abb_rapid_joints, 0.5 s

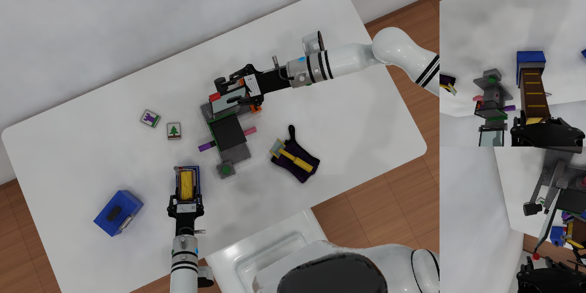R joints 49 71 -132 -66 -33 -47 253, 455 -45 305, 27 85 -45, -90 6 -43, 32. L joints 35 -112 120 128 -22 -41 196, 300 152 155, 72 -31 -62, 40 92 1, 40. Camera 275 76 1087, 10 -6 -99, -44 -90 1
T_ROB_R: MoveAbsJ [48.9,70.9,-131.7,-66.4,-32.6,-47.4,252.9], vmax, fine, tool0;
T_ROB_R: g_MoveTo 31.6;
T_ROB_L: MoveAbsJ [35.3,-112.1,119.5,127.7,-22.0,-41.4,196.1], vmax, fine, tool0;
T_ROB_L: g_MoveTo 39.6;

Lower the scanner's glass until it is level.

T_ROB_R: g_MoveTo 30.1;
T_ROB_L: MoveAbsJ [35.3,-110.3,122.6,125.7,-18.7,-37.8,192.5], vmax, fine, tool0;
T_ROB_L: g_MoveTo 24.2;
